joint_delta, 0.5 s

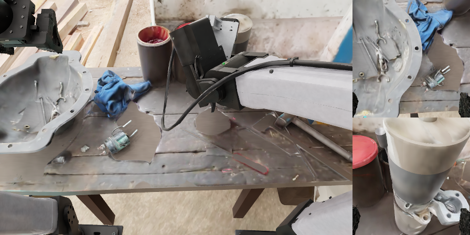R joints 40 82 55 -11 53 28, 369 -96 221, 88 -31 -37, -31 -95 6, 93. L joints 13 76 98 -85 7 9, 269 273 318, 47 -1 -88, 2 -100 3, 94. Camera -90 -7 567, 62 3 -78, 4 -100 -1

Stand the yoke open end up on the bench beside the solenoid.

R490480488619537416501
